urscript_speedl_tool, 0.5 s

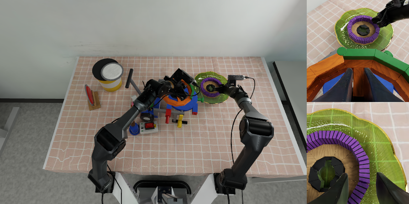R 416 881 567, 3 74 67, 100 0 -5, 32. L 133 691 453, 60 66 45, 62 -3 -78, 12. Camera 947, -2 88 47, 100 2 0

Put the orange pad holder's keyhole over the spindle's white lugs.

speedl(in_tool([0.000, 0.000, 0.000, 0.00, 0.00, 0.00]), a=5) # right
rq_move(170) # right
speedl(in_tool([-0.016, -0.003, 0.094, 0.01, -0.02, 0.01]), a=5) # left
rq_move(255) # left
